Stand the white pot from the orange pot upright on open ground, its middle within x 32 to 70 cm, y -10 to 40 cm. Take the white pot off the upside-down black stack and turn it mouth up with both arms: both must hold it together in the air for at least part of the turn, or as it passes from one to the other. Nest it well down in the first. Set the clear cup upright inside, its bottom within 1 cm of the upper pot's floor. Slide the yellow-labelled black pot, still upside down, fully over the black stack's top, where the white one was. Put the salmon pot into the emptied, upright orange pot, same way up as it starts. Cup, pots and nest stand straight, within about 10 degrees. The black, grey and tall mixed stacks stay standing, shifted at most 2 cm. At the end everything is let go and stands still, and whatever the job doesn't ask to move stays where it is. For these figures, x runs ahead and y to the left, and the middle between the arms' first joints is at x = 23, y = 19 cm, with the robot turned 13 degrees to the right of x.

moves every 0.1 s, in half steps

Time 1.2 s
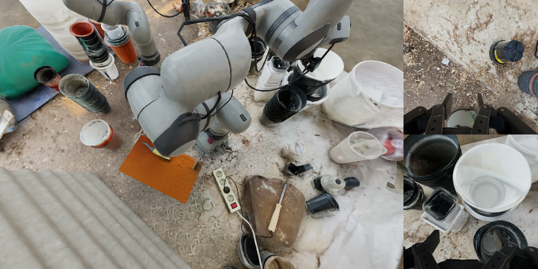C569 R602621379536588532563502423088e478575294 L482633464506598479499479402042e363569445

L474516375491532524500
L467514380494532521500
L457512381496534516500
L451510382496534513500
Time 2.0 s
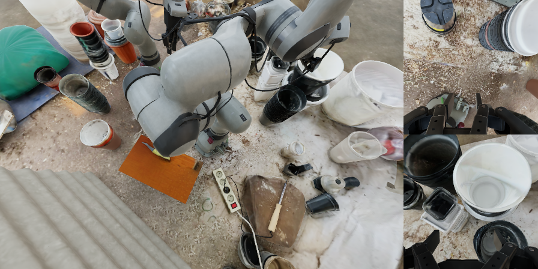C569 R602621379536588532563502423088e478575294 L460637416480596480455473415040e359570460

L418506403500526492500
L414508405498524490500
L413512409497522492500
L413512409497518492500
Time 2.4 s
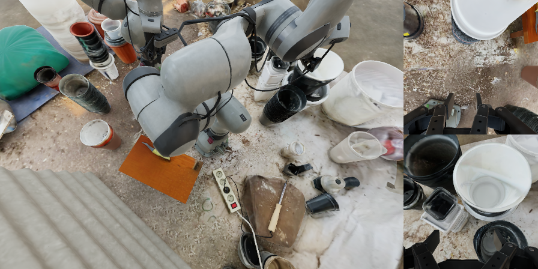C569 R602621379536588532563502423088e478575294 L441639396482597483439475425040e352578469

L413514409498514493500
L410514409498512493500
L410518409498510496500
L411520410497508497500
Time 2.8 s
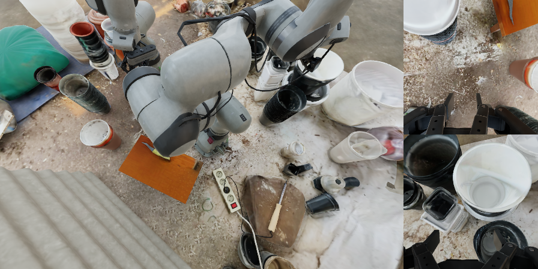C569 R602621379536588532563502423088e478575294 L422642377485597483431477431040e350581474

L411522410499506499500
L411524410499506499500
L408526410
L410526412
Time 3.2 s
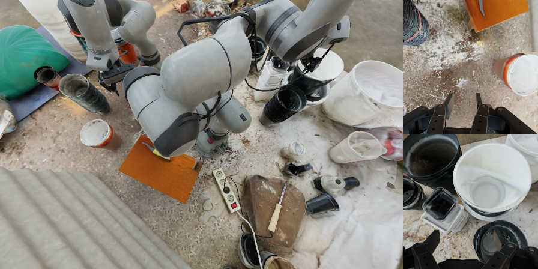C569 R602621379536588532563502423088e478575294 L403647359485597483428477434040e350580472

L410526412501502501500
L413526409
L417528410
L419528417501498501500
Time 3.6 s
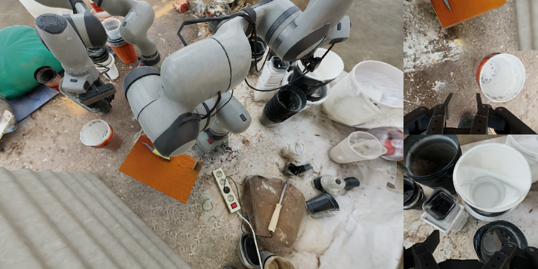C569 R602621379536588532563502423088e478575294 L386652344484597483427477435040e351579464

L435524438
L454516452500498503500
L481506477
L494502492
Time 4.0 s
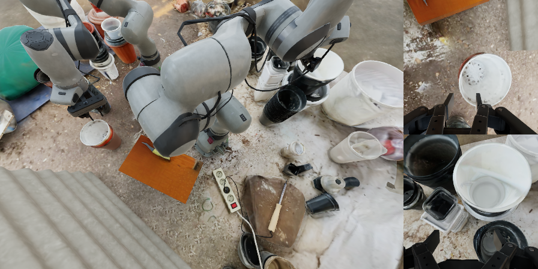C569 R602621379536588532563502423088e478575294 L376656334483597484428477434040e350580457

hold
hold
L499524499
L497546497
L497570494
